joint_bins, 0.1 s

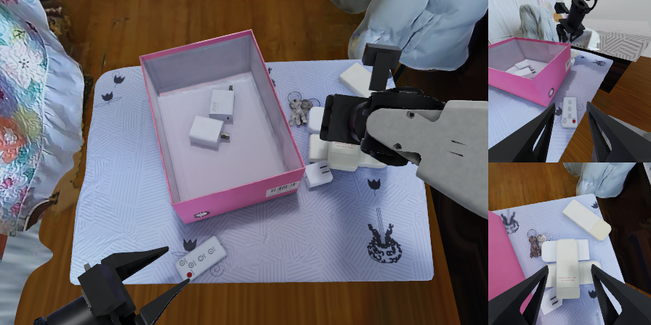R joints -26 -42 63 87 -94 -10 -57, 565 -241 82, 51 -20 -84, -33 -94 2, 70. L joints -9 39 -38 -92 17 -10 24, 379 72 90, 43 -83 -35, -89 -46 0, 50. Torso joints -163. Base. Camera 320 -25 551, 39 -5 -92, -16 -99 -1

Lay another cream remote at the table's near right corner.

128 128 128 128 127 128 129 202 128 128 128 128 128 128 128 147 128 128 128 128
